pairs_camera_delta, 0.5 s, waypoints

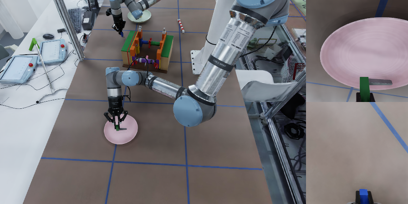R -275 -586 1594, 1 58 82, 68 -60 42, 14. L -201 137 1058, 4 98 18, 99 -6 15, 17. Camera 1026, 0 -58 -82

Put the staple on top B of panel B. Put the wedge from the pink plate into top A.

R: position x=+0 y=-3 z=+0 rotation rx=+0.0 ry=+0.0 rz=+0.1 grip=-14 | L: position x=+44 y=-179 z=+57 rotation rx=+17.8 ry=-31.4 rz=+7.4 grip=-17
